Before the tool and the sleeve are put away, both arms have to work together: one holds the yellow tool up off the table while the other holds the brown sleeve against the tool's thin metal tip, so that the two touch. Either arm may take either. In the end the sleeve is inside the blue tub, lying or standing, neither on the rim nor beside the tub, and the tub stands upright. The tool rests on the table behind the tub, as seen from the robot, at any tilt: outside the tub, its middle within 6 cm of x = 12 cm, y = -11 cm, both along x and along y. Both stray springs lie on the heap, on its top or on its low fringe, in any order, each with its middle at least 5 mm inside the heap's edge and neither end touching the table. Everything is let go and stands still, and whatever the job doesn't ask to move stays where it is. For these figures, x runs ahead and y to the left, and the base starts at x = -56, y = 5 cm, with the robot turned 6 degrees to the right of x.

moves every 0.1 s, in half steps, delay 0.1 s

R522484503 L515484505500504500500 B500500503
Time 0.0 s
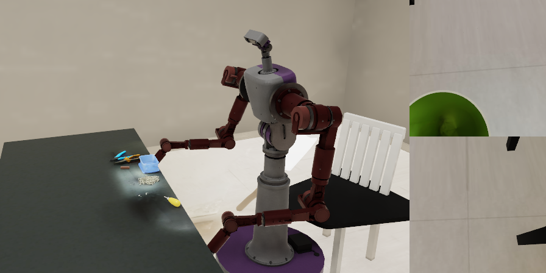C520 R394764771436574479469500595092e528711822 L472773590438576480472502596092e608711628 E500549

R549476510499500497500 L529468516500512500500
R585458517500500494500 L551450525499518497500
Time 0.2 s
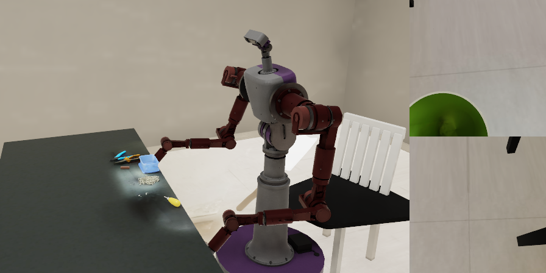C520 R396761771436573478469501595092e530711823 L473770590437575481473502596092e611710627 E500549

R606444522500500494500 L565436532499522497500
R611434519500498494500 L567428532499526497500
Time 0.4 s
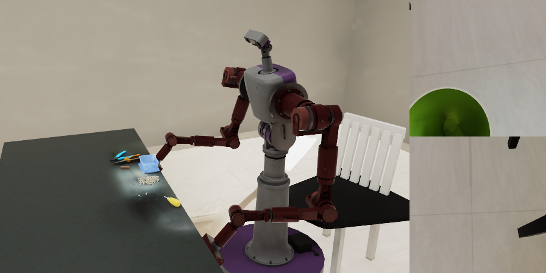C520 R408753773437574478469502595092e538711827 L481762593436575486482502598092e619708623 E500549

R604426515497498495500 L563426531499526496500
R595416506498500493500 L555418531501526498500
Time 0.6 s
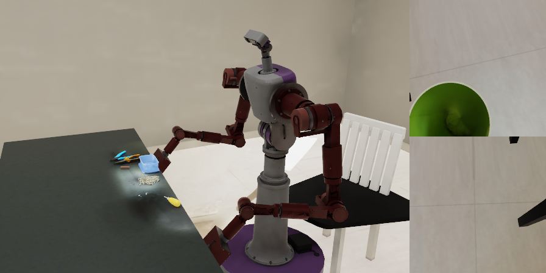C520 R417747775439575477468503595092e544710829 L486755595435576491489503599092e625706619 E500549

R585408496499500491500 L551416529501526498500
R564400483497500491500 L542412526499530497500
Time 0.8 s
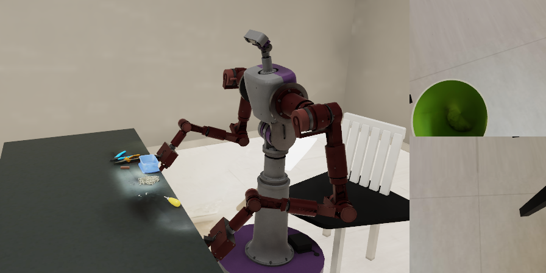C520 R426737775441577476468504595092e548710831 L492746598435576497498503600092e630703613 E500549

R553390473495500488500 L536406526499538497500
R535384463494498487500 L524402523499538497500
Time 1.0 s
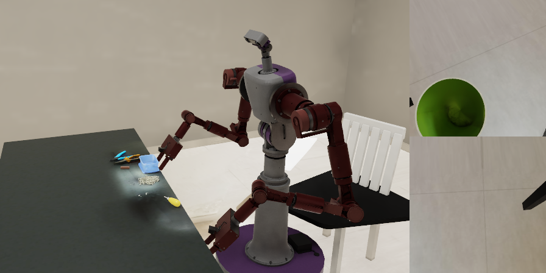C520 R433726773444579475468507595092e545710829 L496737601436577505511502599092e633699605 E500549

R525382456494498487500 L517398520499538497500
R521386442495500490500 L510398520499538497500
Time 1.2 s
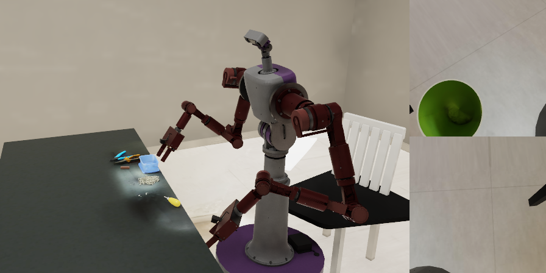C520 R436713769448581473468511594092e536711823 L499727604438577514525502597092e633696595 E500549

R521392429495500490500 L508398520499536497500
R523408417494498487500 L504400527499536497500
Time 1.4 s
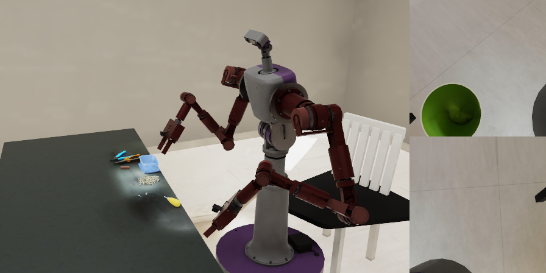C520 R439701763451582471468514594092e523710813 L500716606442578522538502593092e628693586 E500549

R520416406494498487500e395460403 L503400528496538499500
R523428392495498488500e413454400 L500396538498540499500e375514484
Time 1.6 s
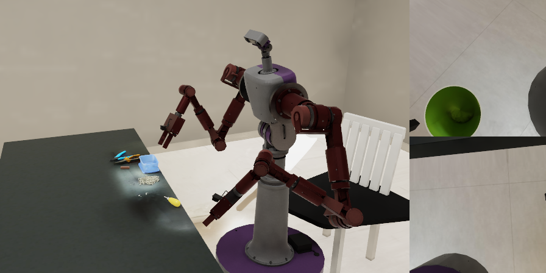C520 R441691753455584468468518593092e511706802 L501706608447579530550501586092e619692581 E500549

R523442385495498490500 L498400546498540499500e378492469
R523450377495498490500 L495404553498550499500
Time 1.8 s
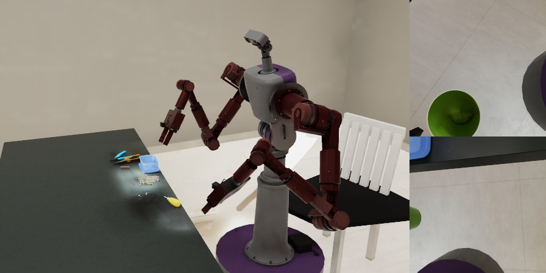C520 R443684742459585467469521593092e503702792 L501695613452579537562501578092e606693579 E500549

R523456377495498488500 L497410554498558499500
R524458382495498488500 L493418559499558497500
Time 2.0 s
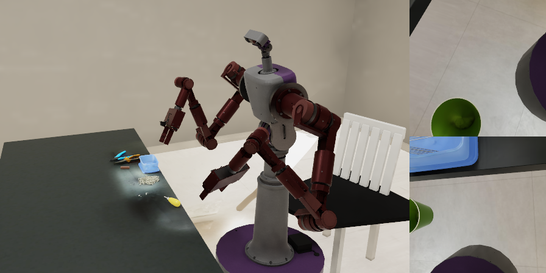C520 R446679729463586465469524592092e499696781 L501685618460579546576501565092e593689574 E500549

R524458382495498490500 L492420563497558497500
R519470416496500492500 L495442549498542499500
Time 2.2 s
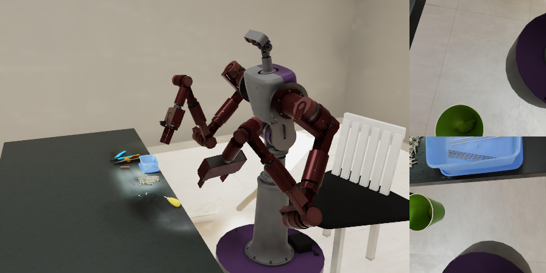C520 R448674716467587463469527591092e498691771 L500676625472580553588500548092e579684572 E500549

R514484446e485476474 L496462532500528500500
R506496475e486490498 L499484516498514499500
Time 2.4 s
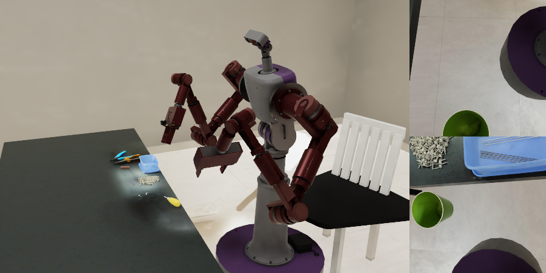C520 R450671708469587462470529591092e497688766 L499670629479580556593500536092e569681571 E500549

R502502494 L500496506
R500504500
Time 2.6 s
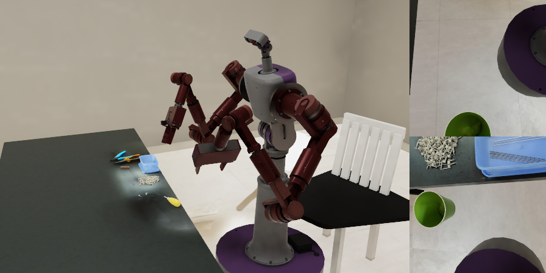C520 R451670706469587462470529591092e496686765 L499669630480580556595501532092e566679571 E500549

R500504500
R502506501
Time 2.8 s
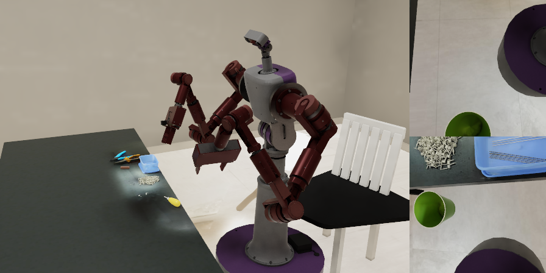C520 R450670706469587462470529591092e496687765 L499669630480580556595501532092e566679571 E500549

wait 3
B505500500
B510500500
B515500500
B518500500
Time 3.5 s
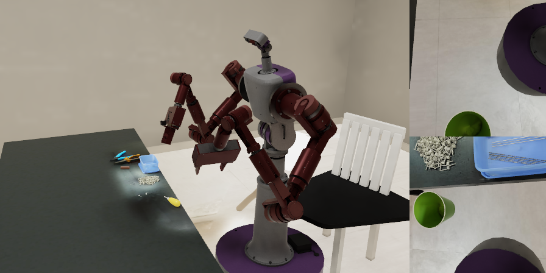C520 R449670706469587462470529591092e494687765 L498669630481581556595500532092e565679571 E500549

B519500500
B519500500
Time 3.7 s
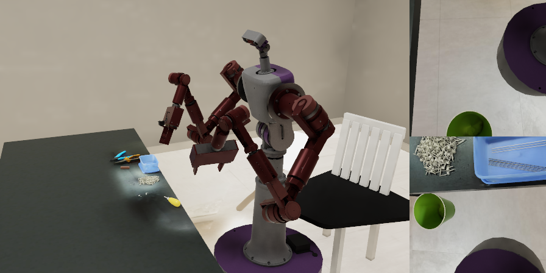C520 R447670705469587462470529591092e492687764 L496669629481581556595500532092e563679570 E500549

B519500500
B519500500
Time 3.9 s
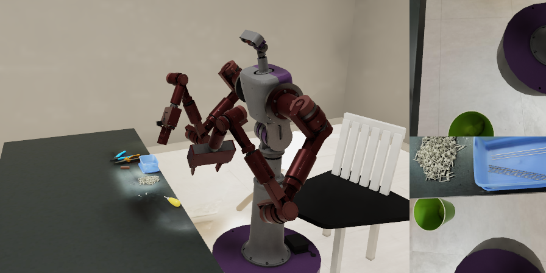C520 R445670704469587462470529591092e490687764 L494669629481581556595500532092e561679570 E500549

B519500500
B519500500
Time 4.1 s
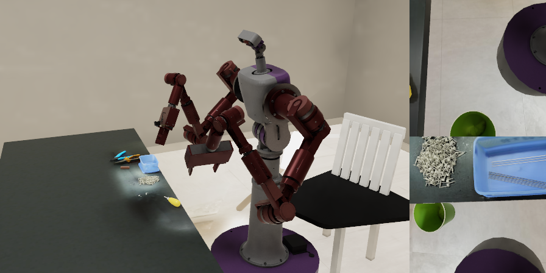C520 R442670703469587462470529591092e487687763 L491669628481581556595500532092e558679569 E500549

B518500500
B518500500
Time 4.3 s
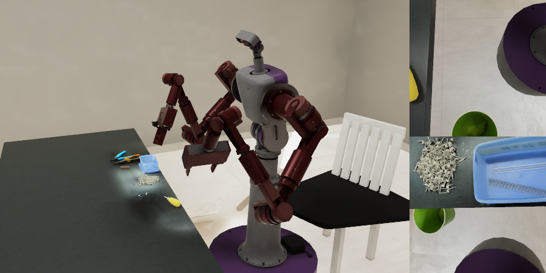C520 R440670703469587462470529591092e486687762 L489669627481581556595500532092e556679568 E500549

B518500500
B519500500
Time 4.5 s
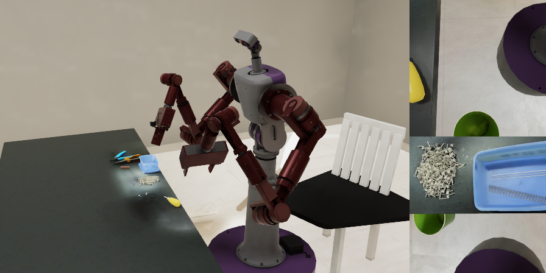C520 R438670702469587462470529591092e484687762 L487669626481581556595500532092e554679567 E500549

B519500500
B519500500
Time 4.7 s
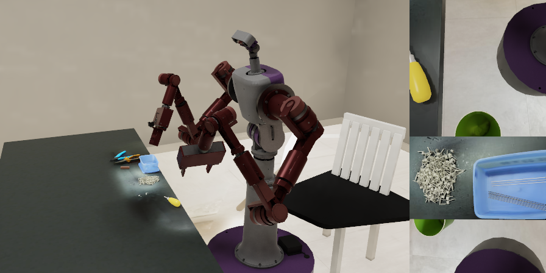C520 R436670701469587462470529591092e481687761 L485669626481581556595500532092e552679567 E500549

B519500500
B519500500
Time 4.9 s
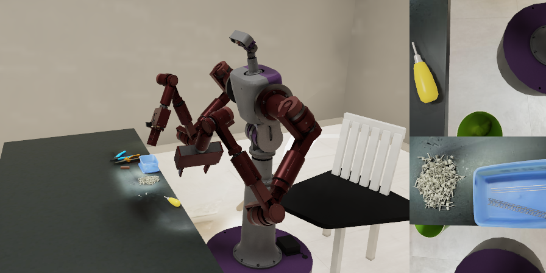C520 R433670700469587462470529591092e478687760 L482669625481581556595500532092e549679566 E500549

B519500500
B519500500
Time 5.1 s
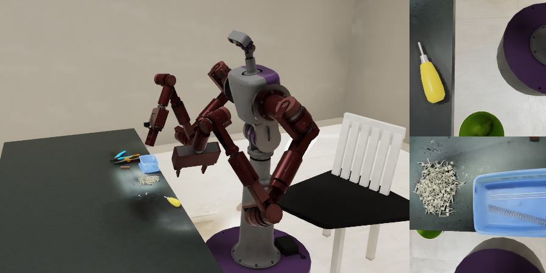C520 R431670700469587462470529591092e477687759 L480669624481581556595500532092e547679565 E500549

B519500500
B519500500
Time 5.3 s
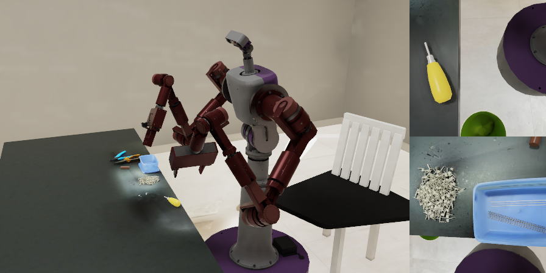C520 R429670699469587462470529591092e474687759 L478669623481581556595500532092e545679564 E500549

B519500500
B519500500
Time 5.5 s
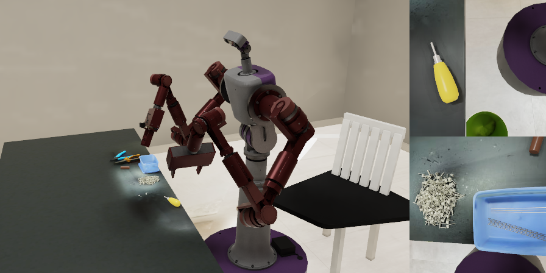C520 R426670698469587462470529591092e471687758 L475669622481581556595500532092e542679563 E500549

B519500500
B519500500
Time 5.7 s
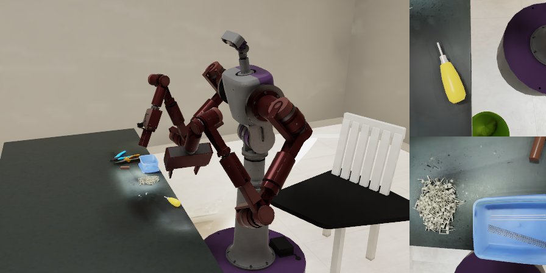C520 R424670698469587462470529591092e470687757 L473669622481581556595500532092e540679563 E500549

B519500500
B519500500
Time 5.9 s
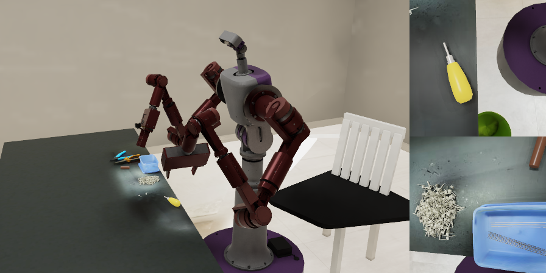C520 R422670697469587462470529591092e467687756 L471669621481581556595500532092e538679562 E500549

B519500500
B514500500
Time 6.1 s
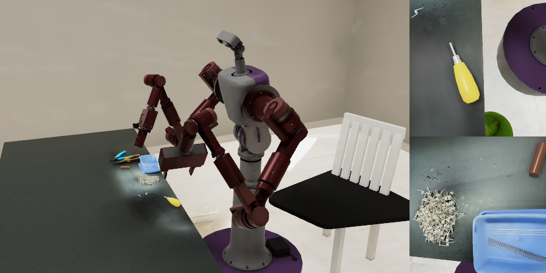C520 R420670696469587462470529591092e465687756 L469669620481581556595500532092e536679561 E500549

B509500500
hold
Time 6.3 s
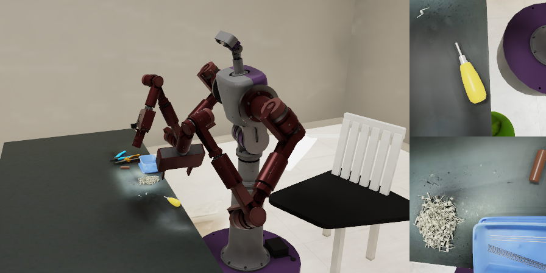C520 R418670695469587462470529591092e463687755 L467669620481581556595500532092e534679561 E500549

hold
hold
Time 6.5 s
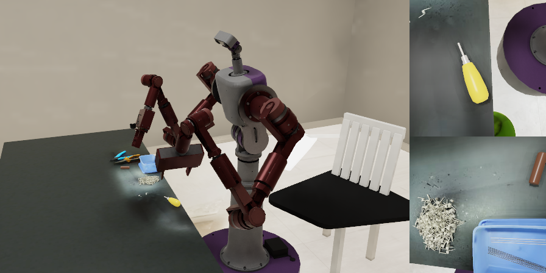C520 R417670695469587462470529591092e463687755 L466669620481581556595500532092e533679561 E500549

hold
R493508502504486501500 L500508500498496499500
R487514506506472502500 L500516500497492497500
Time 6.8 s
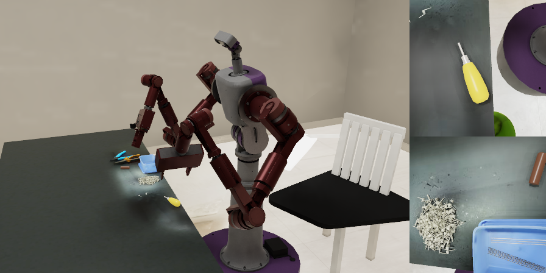C520 R417671695470587462468528590092e462687755 L466669620481581555595501532092e533679561 E500549

R477524512511456504491 L500526500493488496489
R470532513515444507491 L498534499489484494489
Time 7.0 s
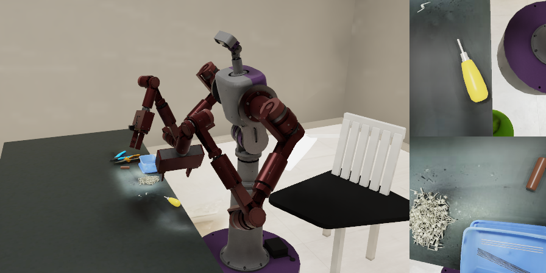C520 R416673696474588461456525586089e460687758 L466671620480582553594500535089e534680561 E500549

R468534515515442507490 L498538499488482492488
R468534515515440507492 L500538500490482492491
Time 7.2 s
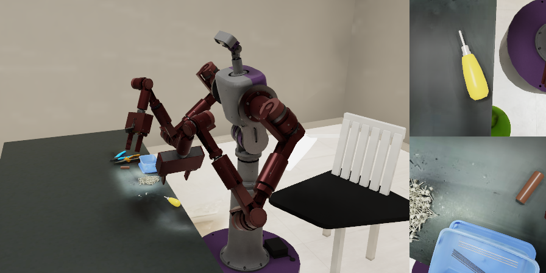C520 R413676697480590461437519575082e456687763 L466675620479585548591499542080e535681561 E500549

R468534515516440507490 L500536500489484494489
R470534515516442507492 L500536500489484494491
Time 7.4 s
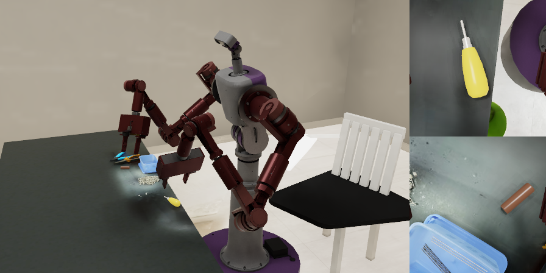C520 R409680699486591462421513559076e451686767 L466679620478587544588499548073e536681561 E500549

R470534515514440509491 L500536500489482494489
R472534514514440509493 L500536500489482494491
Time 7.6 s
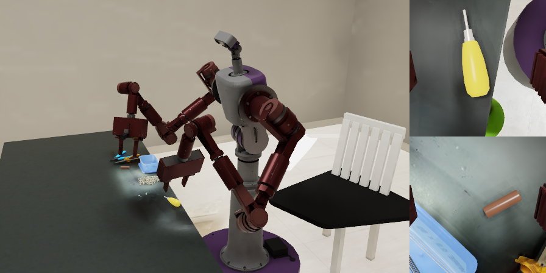C520 R406684700492593465409507540069e447684771 L466683620477589539585499553066e537682562 E500549

R479532512522448505495 L500536500489484494489e497512516
R484530510529452501500 L500534500490484492491e494514519
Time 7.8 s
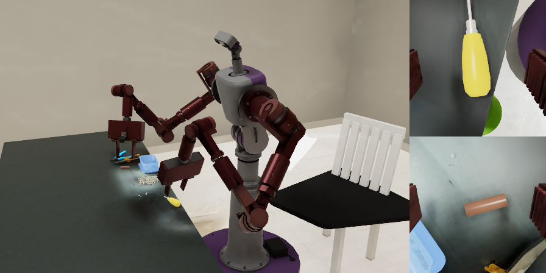C520 R403688702496595470402502520065e443681774 L466687619476591533581499559059e537683562 E500549

R492522506525466502500 L499526502492488493494
R497512501518480502500 L500516500494494498500
